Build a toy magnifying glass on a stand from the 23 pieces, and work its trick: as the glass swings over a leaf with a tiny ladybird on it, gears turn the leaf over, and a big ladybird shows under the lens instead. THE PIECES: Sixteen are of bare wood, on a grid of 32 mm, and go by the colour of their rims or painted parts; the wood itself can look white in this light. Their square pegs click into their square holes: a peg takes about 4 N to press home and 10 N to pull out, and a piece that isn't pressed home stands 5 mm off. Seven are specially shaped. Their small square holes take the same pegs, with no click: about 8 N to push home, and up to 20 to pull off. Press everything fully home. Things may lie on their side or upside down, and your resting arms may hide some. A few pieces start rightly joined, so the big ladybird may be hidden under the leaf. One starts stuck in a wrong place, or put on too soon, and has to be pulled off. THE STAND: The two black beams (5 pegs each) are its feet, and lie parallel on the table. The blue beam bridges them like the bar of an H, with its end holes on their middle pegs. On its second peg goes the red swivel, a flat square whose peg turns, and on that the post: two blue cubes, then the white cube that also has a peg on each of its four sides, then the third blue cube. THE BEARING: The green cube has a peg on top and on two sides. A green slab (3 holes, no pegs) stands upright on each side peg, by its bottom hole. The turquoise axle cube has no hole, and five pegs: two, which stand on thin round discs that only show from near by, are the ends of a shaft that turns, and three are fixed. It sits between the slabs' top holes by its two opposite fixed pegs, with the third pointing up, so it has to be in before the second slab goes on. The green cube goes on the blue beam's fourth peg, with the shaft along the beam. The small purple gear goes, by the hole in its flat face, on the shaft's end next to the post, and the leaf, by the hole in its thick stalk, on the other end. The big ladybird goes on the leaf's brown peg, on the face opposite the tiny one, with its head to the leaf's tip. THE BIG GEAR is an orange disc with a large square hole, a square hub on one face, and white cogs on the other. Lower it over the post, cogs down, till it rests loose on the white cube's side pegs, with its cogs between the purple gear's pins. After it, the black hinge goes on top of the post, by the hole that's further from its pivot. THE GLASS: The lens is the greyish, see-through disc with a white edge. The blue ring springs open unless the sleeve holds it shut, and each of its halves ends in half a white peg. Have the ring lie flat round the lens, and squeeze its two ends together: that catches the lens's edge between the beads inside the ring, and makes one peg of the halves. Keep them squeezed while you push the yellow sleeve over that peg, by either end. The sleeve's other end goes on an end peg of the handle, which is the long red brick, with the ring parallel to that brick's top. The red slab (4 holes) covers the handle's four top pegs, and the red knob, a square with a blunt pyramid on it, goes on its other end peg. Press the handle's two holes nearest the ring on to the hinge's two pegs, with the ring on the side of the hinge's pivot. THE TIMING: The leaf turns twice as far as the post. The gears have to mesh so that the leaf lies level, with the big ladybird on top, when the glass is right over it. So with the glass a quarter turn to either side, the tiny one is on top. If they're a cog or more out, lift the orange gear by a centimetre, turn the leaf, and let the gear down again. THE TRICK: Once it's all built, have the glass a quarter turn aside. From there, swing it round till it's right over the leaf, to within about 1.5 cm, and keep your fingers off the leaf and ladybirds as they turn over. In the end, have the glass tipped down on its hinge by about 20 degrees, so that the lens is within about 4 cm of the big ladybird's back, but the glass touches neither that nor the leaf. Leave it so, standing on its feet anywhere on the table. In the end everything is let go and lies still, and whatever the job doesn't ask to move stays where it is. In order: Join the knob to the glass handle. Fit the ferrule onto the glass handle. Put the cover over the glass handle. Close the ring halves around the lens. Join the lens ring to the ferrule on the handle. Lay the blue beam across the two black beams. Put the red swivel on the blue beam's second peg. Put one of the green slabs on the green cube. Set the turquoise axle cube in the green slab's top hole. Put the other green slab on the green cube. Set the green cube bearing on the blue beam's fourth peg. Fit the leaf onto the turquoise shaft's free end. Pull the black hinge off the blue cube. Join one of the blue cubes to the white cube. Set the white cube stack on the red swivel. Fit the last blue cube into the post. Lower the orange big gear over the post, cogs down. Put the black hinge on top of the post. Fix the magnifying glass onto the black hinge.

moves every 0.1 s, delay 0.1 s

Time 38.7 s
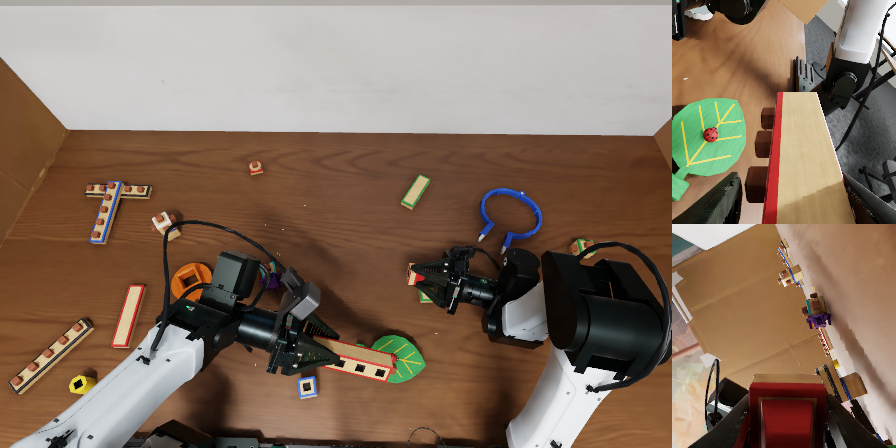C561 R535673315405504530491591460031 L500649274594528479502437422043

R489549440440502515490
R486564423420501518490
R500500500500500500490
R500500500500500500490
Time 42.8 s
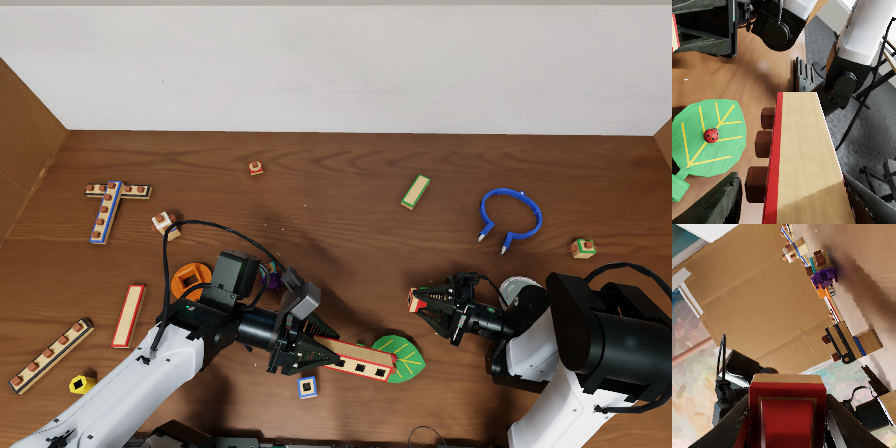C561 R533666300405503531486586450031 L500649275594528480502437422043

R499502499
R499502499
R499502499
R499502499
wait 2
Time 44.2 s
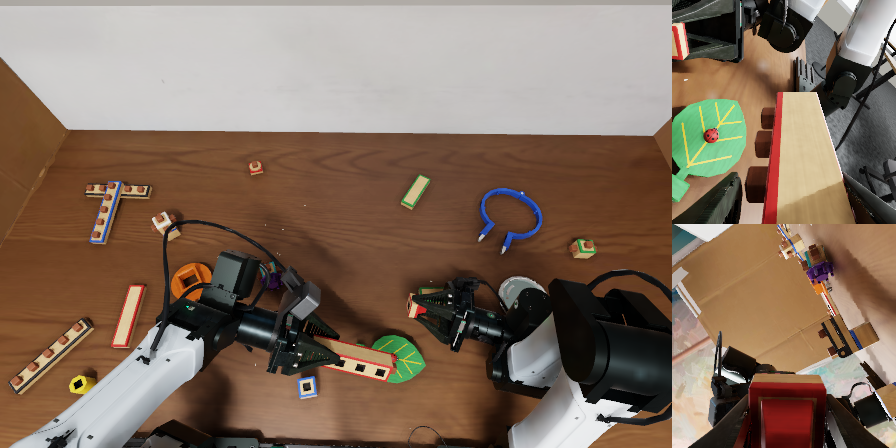C561 R533666298405503531486585449031 L500649275594528480502437422043

R506480516503503498490
R510472523505505497490
R513468530508507495490
R514471530505508494490
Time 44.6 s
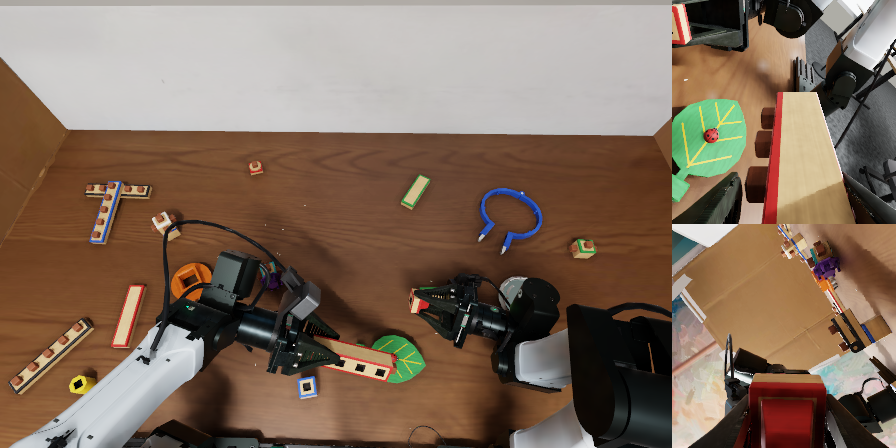C561 R533662299405505531485581444031 L500649275594528480502437422043

R514473527504508494490
R512479521504506494490
R510487516502504495490
R509492511499502496490
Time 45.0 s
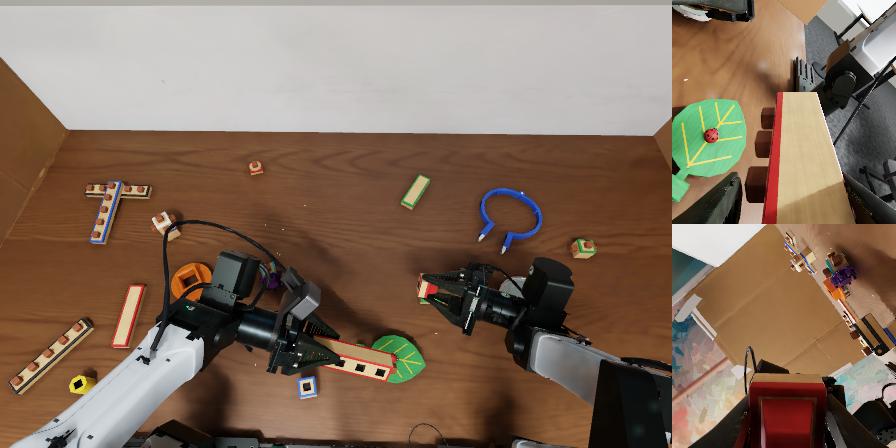C561 R536656303407509535484576438031 L500649275594528480502437422043

R509493510499501497490
R508494509500500497490 L501504501501500498490
R508496509499499497490 L503507503502501496490
R508497508497499497490 L504512507505500495490
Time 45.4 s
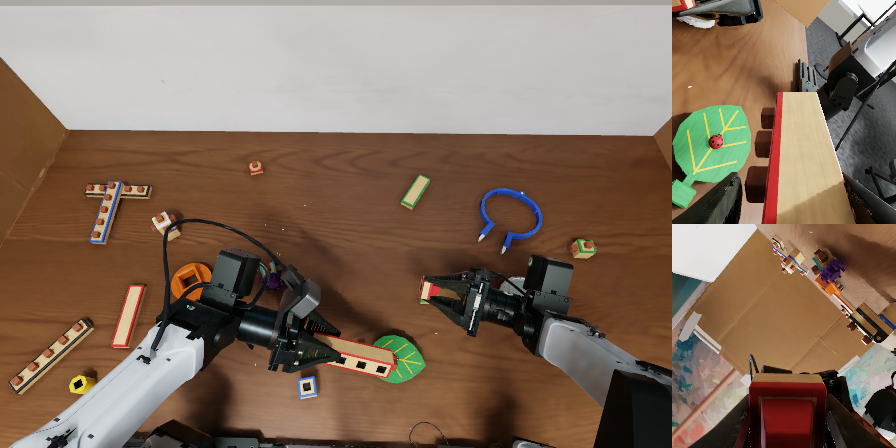C561 R537656302407514533483565426031 L500648276594527481500442419043

R509498509498498497490 L504516508505499495490
R509500508496498497490 L504518508504499495490
R510501508495498497490 L504520507503498495490
R510502506492497497490 L503521507502498496490
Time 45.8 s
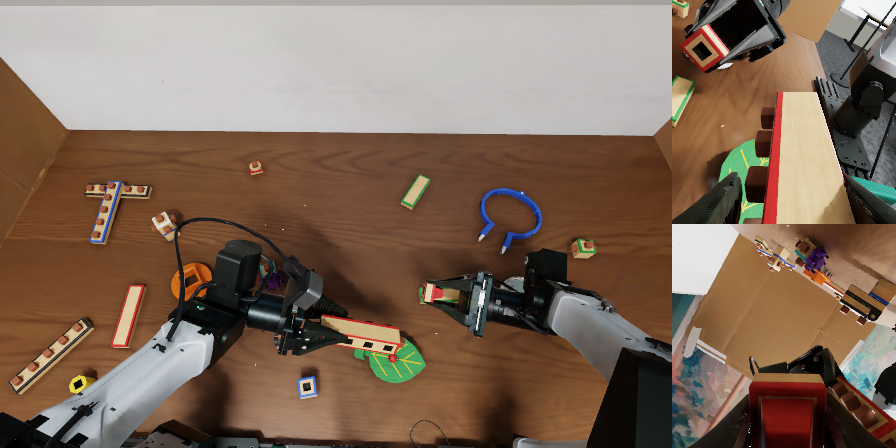C561 R538656300406517528484550415031 L503649284597520487495461408043

R511504504488496497490 L502521506500498497490
R511506502486495497490 L503521507501498497490
R512508501484495497490 L503520507502498496490
R512509500482494498490 L503521507501498497490
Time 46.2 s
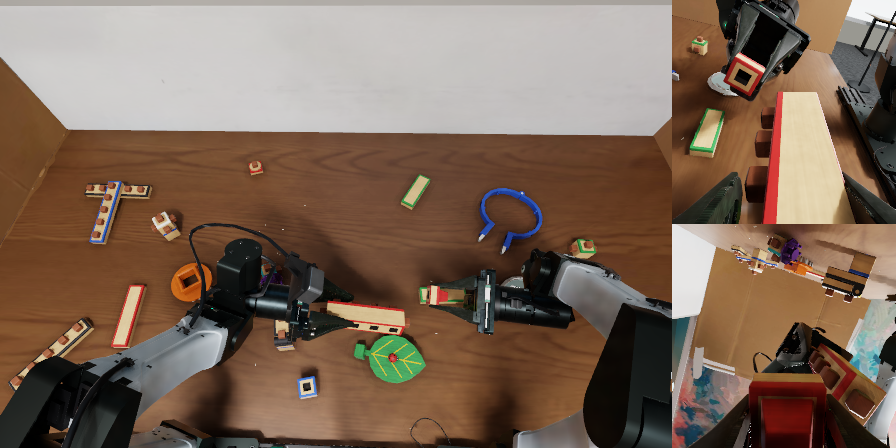C561 R540655298404521519487527405031 L506650290599513491494478403043

R511509498480494498490 L503522507500498497490
R505510499484494498490 L504518510502498497490
R499509499487495498490 L504515512502498496490
R493508499490497499490 L504510510502498497490
